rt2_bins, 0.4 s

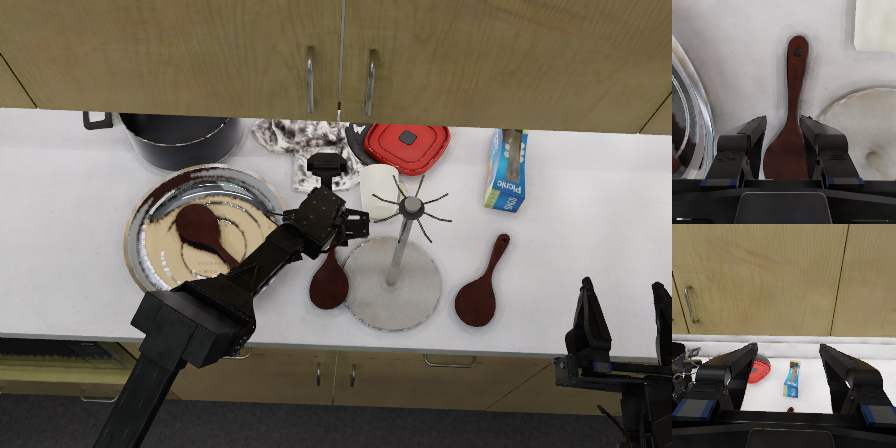R 290 -299 467, 100 -3 8, -4 -100 2, 65. L 535 22 48, 22 0 -98, 3 -100 1, 34. Camera 59 4 1021, 47 0 -88, 4 -100 2

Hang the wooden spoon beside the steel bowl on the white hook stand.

0 128 128 128 128 128 128 0 130 124 119 128 126 121 136
